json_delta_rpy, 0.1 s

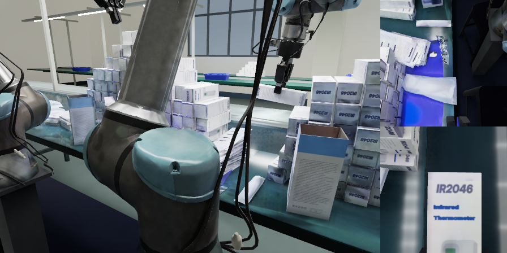R 665 -273 224, 0 15 -99, 100 0 0, 48. L 259 94 443, 0 -34 -94, -100 0 0, 6. Camera -245 -486 347, 80 53 -29, 55 -84 0

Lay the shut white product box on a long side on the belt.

{"right": {"position": {"x": 22.8, "y": 27.5, "z": -49.8}, "rotation": {"roll": -2.4, "pitch": 0.0, "yaw": 0.0}, "grip": 0.54}, "left": {"grip": 0.07}}
